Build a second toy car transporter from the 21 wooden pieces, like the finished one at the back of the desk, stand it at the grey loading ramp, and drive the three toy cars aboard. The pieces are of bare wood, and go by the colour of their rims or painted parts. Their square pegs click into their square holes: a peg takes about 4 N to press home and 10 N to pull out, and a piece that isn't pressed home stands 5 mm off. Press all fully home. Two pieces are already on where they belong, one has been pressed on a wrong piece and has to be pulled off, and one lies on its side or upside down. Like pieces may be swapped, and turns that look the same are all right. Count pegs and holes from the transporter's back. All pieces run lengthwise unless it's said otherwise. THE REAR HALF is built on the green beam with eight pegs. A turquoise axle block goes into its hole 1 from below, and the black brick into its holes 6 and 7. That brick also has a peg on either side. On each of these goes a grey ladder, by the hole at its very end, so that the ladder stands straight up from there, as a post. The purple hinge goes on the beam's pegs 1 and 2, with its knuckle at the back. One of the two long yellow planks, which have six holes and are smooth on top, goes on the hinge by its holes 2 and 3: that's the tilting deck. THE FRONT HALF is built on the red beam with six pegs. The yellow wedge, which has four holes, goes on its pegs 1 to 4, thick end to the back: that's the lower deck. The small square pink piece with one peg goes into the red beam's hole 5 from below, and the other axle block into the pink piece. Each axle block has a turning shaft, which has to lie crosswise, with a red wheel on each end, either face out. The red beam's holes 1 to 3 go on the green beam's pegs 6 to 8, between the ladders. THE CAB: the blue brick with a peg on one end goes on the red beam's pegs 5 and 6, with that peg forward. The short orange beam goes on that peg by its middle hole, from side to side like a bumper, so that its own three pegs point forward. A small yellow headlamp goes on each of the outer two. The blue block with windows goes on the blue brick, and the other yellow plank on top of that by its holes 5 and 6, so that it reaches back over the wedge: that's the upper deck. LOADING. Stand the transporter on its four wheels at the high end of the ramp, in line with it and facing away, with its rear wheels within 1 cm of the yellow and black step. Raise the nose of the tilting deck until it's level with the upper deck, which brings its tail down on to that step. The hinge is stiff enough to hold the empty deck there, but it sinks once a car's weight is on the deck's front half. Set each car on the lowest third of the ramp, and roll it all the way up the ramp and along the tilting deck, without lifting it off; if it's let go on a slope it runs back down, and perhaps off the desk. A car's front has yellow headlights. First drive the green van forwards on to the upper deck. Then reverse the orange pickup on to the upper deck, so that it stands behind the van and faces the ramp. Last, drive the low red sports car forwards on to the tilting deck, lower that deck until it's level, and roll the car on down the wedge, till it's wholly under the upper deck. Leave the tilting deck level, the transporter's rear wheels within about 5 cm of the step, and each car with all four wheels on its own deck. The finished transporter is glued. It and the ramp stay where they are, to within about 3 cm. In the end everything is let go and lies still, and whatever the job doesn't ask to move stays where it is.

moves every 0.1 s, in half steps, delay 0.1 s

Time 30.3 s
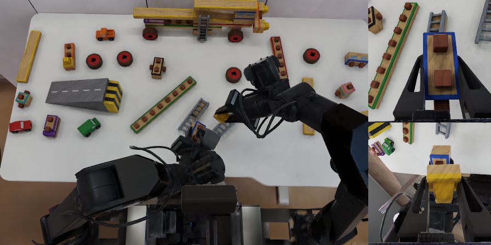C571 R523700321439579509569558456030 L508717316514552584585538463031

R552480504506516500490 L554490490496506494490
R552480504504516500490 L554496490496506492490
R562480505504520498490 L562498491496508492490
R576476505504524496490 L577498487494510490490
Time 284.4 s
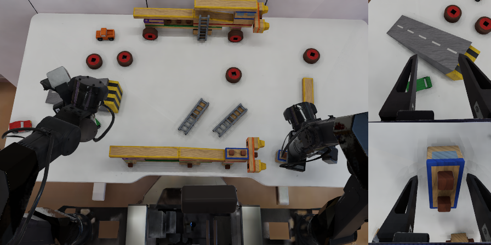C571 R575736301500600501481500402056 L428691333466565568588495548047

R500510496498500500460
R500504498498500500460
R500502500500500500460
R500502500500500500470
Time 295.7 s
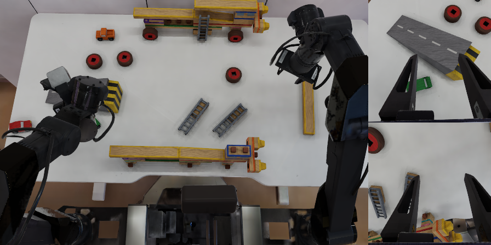C571 R571704352498600509589506455052 L428691333466565568588495548047

R557536525494482498500
R559538523494478498500
R557536523496478498500
R553540518494482498500
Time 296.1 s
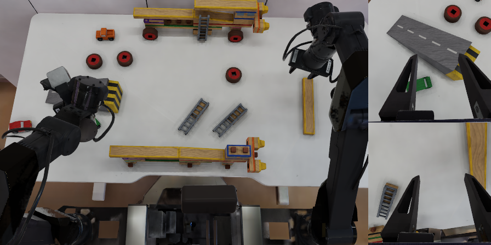C571 R582710357499600506595503470052 L428691333466565568588495548047

R547538514494484498500
R542534512494486500500
R534528508496488500500
R522518505498494500500
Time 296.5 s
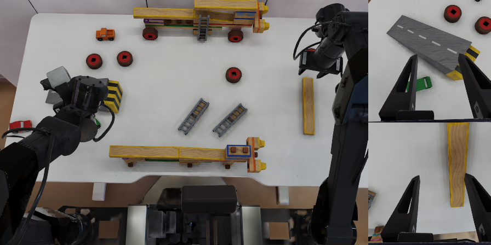C571 R591716359500600503598501482052 L428691333466565568588495548047

R516516503498496500500
R514518503496494500500
R514520503496494500500
R514520501
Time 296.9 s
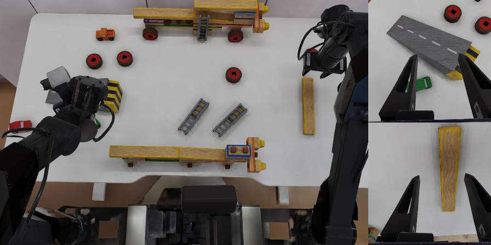C571 R594718360500600502599501486052 L428691333466565568588495548047

R512516501498496500500
R512514501
R512512501498496500500
R508514500
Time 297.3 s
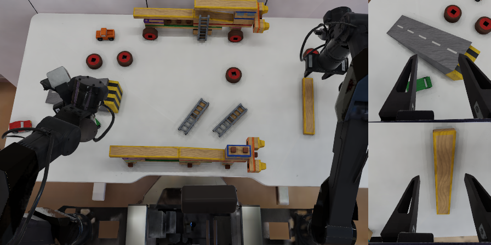C571 R596721360500600501599501489052 L428691333466565568588495548047

R504510500
R500506500
R500504502
hold
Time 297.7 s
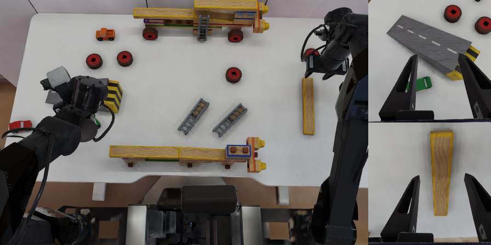C571 R597721360500600501599501490052 L428691333466565568588495548047

hold
hold
hold
hold
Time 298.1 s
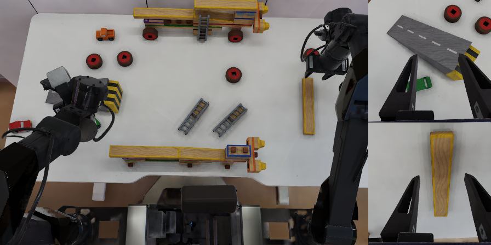C571 R597722360499600500599501490052 L428691333466565568588495548047

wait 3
R502524496
R502548494498498500500
R503540488
R502534492
R502534496
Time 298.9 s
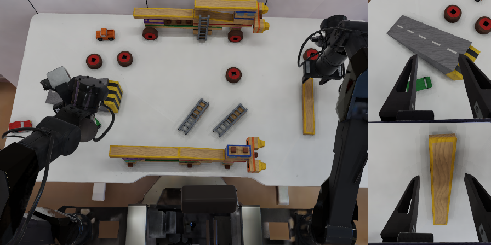C571 R597729360499600499600501491052 L428691333466565568588495548047

R500534494
R500526494
R500518498
R500514500
